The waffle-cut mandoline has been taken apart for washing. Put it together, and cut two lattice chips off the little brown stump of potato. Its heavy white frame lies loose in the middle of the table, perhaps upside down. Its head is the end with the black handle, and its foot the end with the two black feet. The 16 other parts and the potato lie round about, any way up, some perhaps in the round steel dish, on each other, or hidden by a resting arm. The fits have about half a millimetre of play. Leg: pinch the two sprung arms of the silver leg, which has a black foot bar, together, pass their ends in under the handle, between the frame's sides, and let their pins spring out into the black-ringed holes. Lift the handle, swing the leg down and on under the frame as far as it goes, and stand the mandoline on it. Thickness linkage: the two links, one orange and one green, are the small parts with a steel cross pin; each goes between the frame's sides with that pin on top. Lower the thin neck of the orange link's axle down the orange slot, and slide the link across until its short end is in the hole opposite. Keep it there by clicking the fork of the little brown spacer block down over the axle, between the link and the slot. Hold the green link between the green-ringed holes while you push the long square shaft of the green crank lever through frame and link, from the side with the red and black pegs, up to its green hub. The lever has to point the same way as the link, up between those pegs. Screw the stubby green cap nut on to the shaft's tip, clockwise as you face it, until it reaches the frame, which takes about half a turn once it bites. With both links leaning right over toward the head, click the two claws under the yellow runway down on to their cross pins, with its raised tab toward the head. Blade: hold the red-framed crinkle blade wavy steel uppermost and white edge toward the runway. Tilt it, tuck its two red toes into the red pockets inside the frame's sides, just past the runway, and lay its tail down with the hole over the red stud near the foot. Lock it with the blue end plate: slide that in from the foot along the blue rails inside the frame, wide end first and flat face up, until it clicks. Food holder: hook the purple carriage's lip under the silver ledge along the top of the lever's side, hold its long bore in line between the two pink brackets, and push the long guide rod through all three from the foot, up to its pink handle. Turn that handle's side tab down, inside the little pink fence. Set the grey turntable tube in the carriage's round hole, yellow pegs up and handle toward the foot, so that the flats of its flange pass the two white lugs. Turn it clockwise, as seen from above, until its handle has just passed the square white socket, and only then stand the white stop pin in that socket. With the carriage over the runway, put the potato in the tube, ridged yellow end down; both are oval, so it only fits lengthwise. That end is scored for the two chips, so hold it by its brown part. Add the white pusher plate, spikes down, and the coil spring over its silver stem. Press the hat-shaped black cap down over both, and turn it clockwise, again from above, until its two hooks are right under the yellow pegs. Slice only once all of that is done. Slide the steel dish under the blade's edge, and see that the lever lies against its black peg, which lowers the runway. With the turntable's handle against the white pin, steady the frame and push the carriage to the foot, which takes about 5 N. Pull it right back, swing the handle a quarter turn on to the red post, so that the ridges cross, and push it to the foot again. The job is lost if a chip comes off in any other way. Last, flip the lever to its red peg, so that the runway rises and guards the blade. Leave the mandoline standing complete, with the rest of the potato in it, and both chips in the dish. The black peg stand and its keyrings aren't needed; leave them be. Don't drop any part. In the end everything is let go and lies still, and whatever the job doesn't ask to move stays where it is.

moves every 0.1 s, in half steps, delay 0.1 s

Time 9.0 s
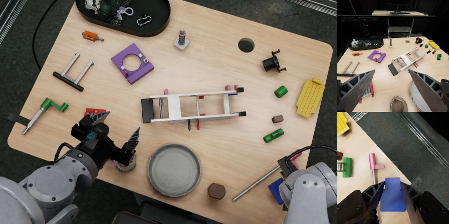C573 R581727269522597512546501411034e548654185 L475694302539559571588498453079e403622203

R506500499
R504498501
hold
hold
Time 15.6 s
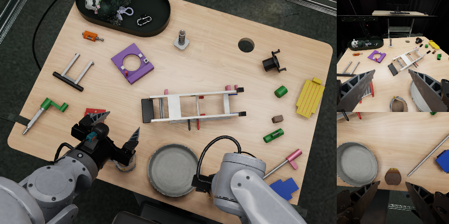C573 R530719263500600500596500472060e578649201 L475694302539559571588498453079e403622203

R503500503e513496513
R507500505
R505500503
hold
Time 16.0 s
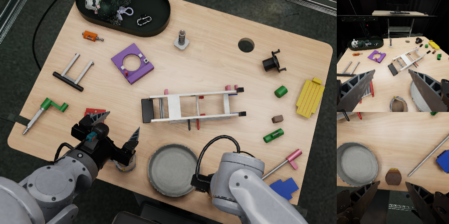C573 R531719264500600500596500472060e579649202 L475694302539559571588498453079e403622203

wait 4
R502514500
R502524502500502500500
R502518500
R498514498e512494516
R496516499e515494519
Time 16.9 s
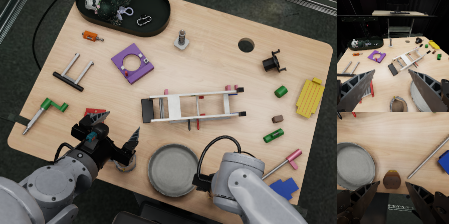C573 R531723264500600500596500471060e579648202 L475694302539559571588498453079e403622203

R505514503
R503512503
R500508500
R498508500
